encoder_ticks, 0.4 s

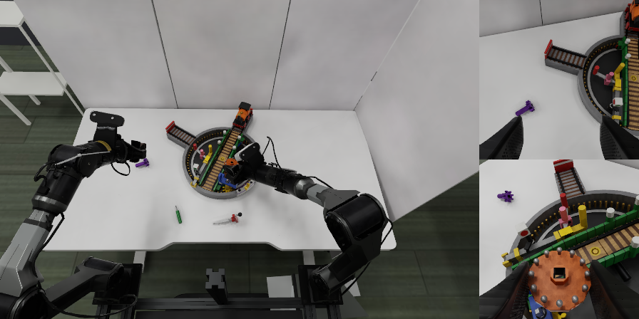R joints 28 98 -45 -58 -25 55, 340 -28 147, 50 70 -51, 72 -66 -20, 45. L joints -12 62 -62 0 50 0, 305 246 303, 66 -15 -74, -20 -98 2, 58. Camera -106 -36 939, 51 -2 -86, 1 -100 3
2372,3168,1534,1388,1766,2675,45,1914,2756,1341,2047,2617,2050,58

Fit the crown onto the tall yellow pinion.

2337,3189,1522,1184,1648,2627,0,1914,2756,1341,2047,2617,2050,58
